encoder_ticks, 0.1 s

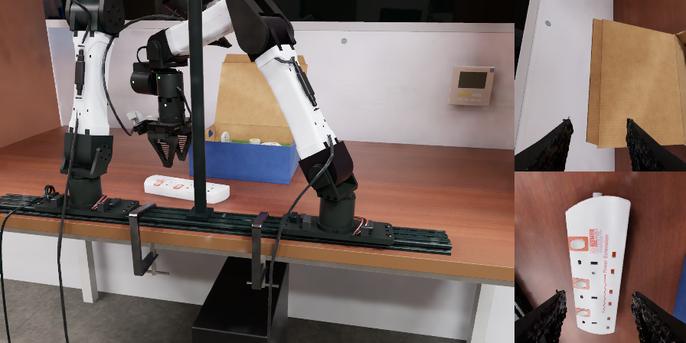R joints 66 122 101 -70 0 -14, 165 124 81, 0 -1 -100, 98 -17 0, 53. L joints -11 103 109 -44 30 83, 468 77 342, 59 -62 -52, -65 1 -76, 44. Camera -749 -257 367, 93 19 -31, 20 -98 1
2803,3437,3197,1256,2048,1889,53,1920,3219,3293,1553,2388,2993,44

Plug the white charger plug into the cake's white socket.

2814,3462,3236,1249,2049,1916,52,1915,3196,3250,1592,2354,3005,45
